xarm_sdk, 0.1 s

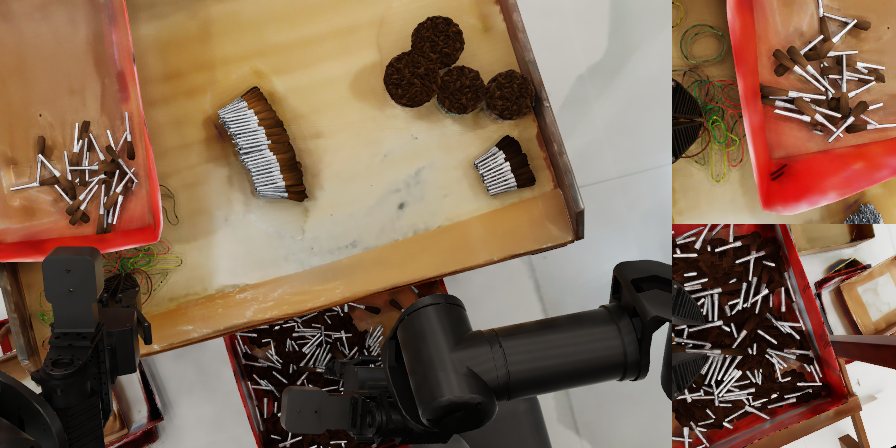R 213 92 -122, 10 33 -94, 95 -31 0, 22. L 404 295 44, 41 -11 -90, -26 -96 0, 1. Camera 371 64 1062, 4 -2 -100, -26 -97 1
right.set_servo_cartesian([213.0, 92.5, -121.8, -179.7, -19.9, 72.0])
right.set_gripper_position(199)
left.set_servo_cartesian([404.4, 294.5, 43.9, 180.0, -25.4, -15.2])
left.set_gripper_position(13)

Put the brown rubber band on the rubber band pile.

right.set_servo_cartesian([212.8, 92.3, -122.0, -179.7, -19.9, 72.0])
right.set_gripper_position(207)
left.set_servo_cartesian([404.9, 301.1, 35.3, 179.9, -24.9, -14.8])
left.set_gripper_position(134)
